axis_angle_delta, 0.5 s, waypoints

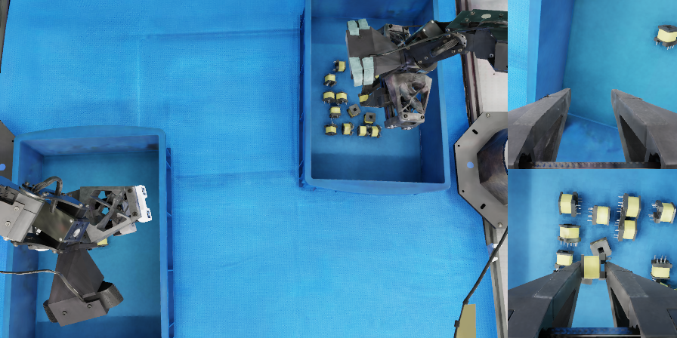R 106 -203 98, -6 33 -94, 100 8 -4, 15. L -96 178 133, 7 -20 -98, -25 95 -21, 29. Camera -163 9 802, 21 -4 -98, 0 -100 4

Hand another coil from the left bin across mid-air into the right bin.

right position: 1.9 -4.2 -5.1; rotation: -0.91 -0.23 -0.35 12.2; gripper: 0.0
left position: -1.6 3.2 -3.4; rotation: 0.91 0.29 -0.29 11.6; gripper: 3.0
